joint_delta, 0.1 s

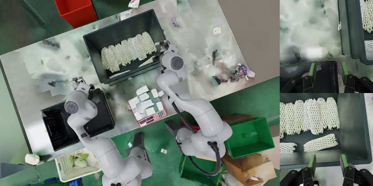R joints -13 16 18 -91 -10 132 12, 753 -232 389, 45 -2 -89, -5 -100 0, 55. L joints -8 15 18 -92 -13 131 19, 740 355 384, 44 -2 -90, -5 -100 0, 55. Camera 493 22 1355, 6 -2 -100, -37 -93 -1

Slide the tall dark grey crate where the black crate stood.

R484553499576513483439500 L483554501579516479440501
